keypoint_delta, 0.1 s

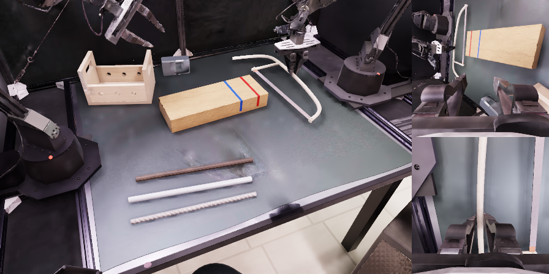R 296 560 927, 0 100 0, -95 0 -30, 11. L -142 362 789, 70 69 18, -59 71 -38, 42. Camera 596, -1 68 73, 100 1 0

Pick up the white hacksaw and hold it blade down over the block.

R477456495485501495506500501 L500500500503497502497503498
